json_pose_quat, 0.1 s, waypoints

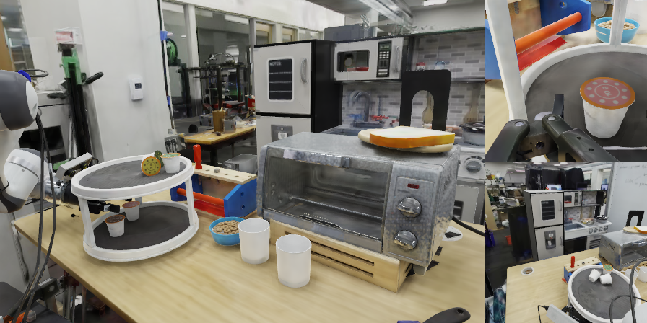R 519 350 69, 41 -88 -23, -91 -41 -1, 72. Camera -31 -427 433, 81 52 -28, 53 -85 -5
{"arm": {"position": [0.519, 0.350, 0.069], "rotation": [0.333, 0.658, -0.426, 0.524], "gripper": 0.072}}

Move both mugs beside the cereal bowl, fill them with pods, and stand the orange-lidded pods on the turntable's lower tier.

{"arm": {"position": [0.478, 0.395, 0.074], "rotation": [0.317, 0.671, -0.390, 0.545]}}
